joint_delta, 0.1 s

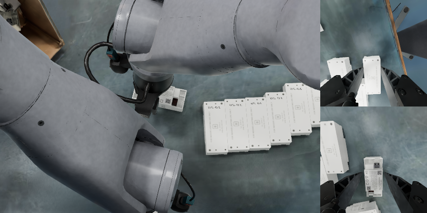R joints 1 -91 -52 -70 95 42 14, 400 4 18, -1 -1 -100, 97 -26 -1, 53. L joints -6 -88 53 -114 -86 39 10, 209 27 20, 1 1 -100, -97 25 -1, 37. Camera 109 -6 857, 30 0 -95, 0 -100 0

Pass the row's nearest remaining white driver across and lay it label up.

R500500500500500500500501 L499499500501502499496488
